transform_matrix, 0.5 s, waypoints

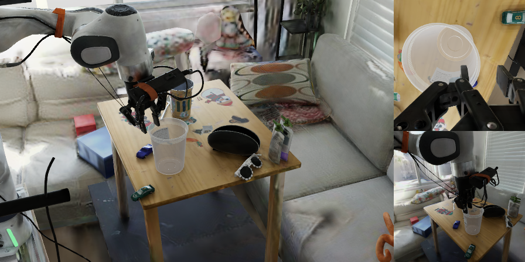R 431 -179 176, 16 3 -99, -97 -18 -17, 40. Camera 71 -1202 875, 37 75 -56, 90 -44 0
matrix: 0.185 -0.969 0.162 0.431 -0.983 -0.182 0.031 -0.179 0.000 -0.165 -0.986 0.176; gripper: 0.040

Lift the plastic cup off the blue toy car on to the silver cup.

matrix: 0.202 -0.962 0.185 0.440 -0.979 -0.198 0.041 -0.173 -0.003 -0.190 -0.982 0.119
